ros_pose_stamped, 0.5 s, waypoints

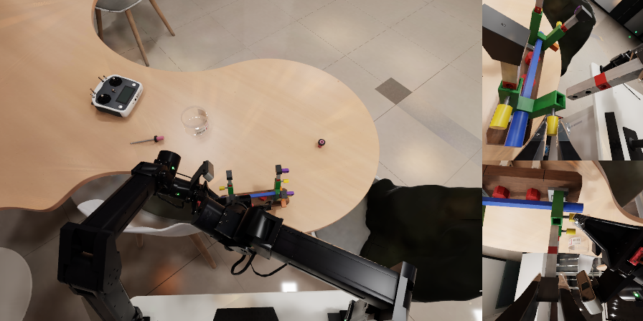R 294 25 215, 68 6 -73, -9 100 0, 16. L 319 64 124, -18 -89 -43, -84 -9 54, 11. Camera 48 6 877, 48 -1 -88, -3 -100 -1
right_pose: {position: {x: 0.2945, y: 0.0255, z: 0.2146}, orientation: {x: -0.041, y: 0.928, z: 0.017, w: 0.369}}
right_gripper: {position: 0.0156}
left_pose: {position: {x: 0.3186, y: 0.0645, z: 0.1241}, orientation: {x: 0.713, y: -0.453, z: 0.193, w: 0.500}}
left_gripper: {position: 0.0108}

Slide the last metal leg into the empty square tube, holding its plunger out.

right_pose: {position: {x: 0.2951, y: 0.0260, z: 0.2081}, orientation: {x: -0.040, y: 0.927, z: 0.019, w: 0.372}}
right_gripper: {position: 0.0005}
left_pose: {position: {x: 0.3187, y: 0.0638, z: 0.1242}, orientation: {x: 0.713, y: -0.453, z: 0.193, w: 0.499}}
left_gripper: {position: 0.0000}
